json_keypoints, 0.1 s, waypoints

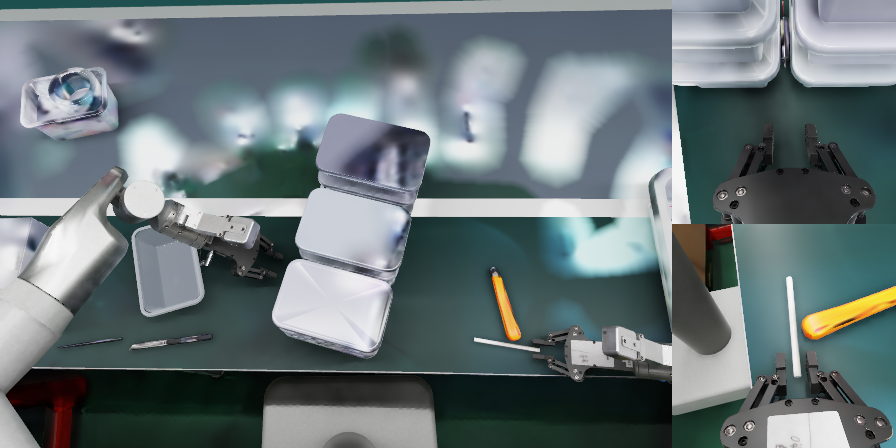R 254 -341 20, 13 85 -51, 99 -15 -1, 18. L 396 150 51, -18 -72 -67, -97 24 0, 29. Camera 172 -8 849, 36 4 -93, 3 -100 -4
{"right": {"points": [239.1, -443.0, 81.5, 235.6, -338.0, 20.5, 272.8, -343.6, 20.3]}, "left": {"points": [417.3, 236.5, 131.0, 371.9, 155.5, 51.2, 419.4, 143.7, 51.1]}}

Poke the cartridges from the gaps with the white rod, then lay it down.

{"right": {"points": [240.6, -442.2, 80.1, 237.6, -338.0, 17.8, 274.5, -343.7, 17.7]}, "left": {"points": [416.2, 236.5, 131.2, 372.4, 155.0, 51.1, 418.6, 143.9, 51.2]}}
